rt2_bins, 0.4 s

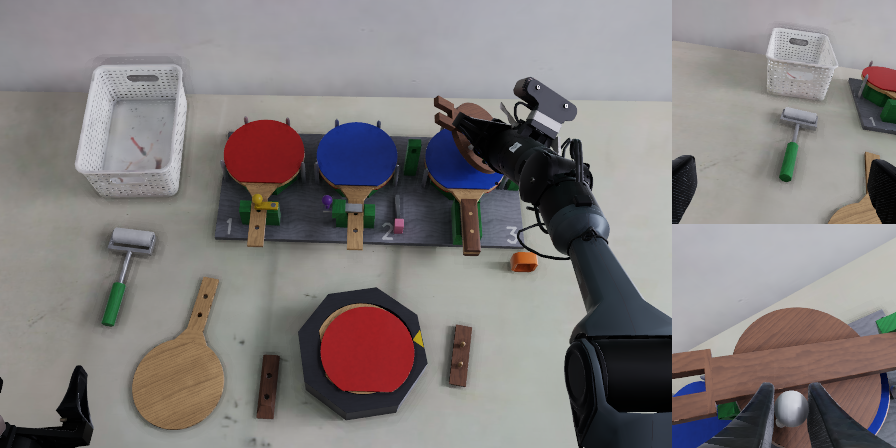R 552 -246 169, 73 15 -66, -23 -86 -45, 18. L 175 313 169, 96 6 -29, 9 -99 11, 100. Camera -2 -50 946, 46 2 -89, 4 -100 0

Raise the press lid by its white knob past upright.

0 129 93 135 173 128 99 218 128 128 128 128 128 128 0
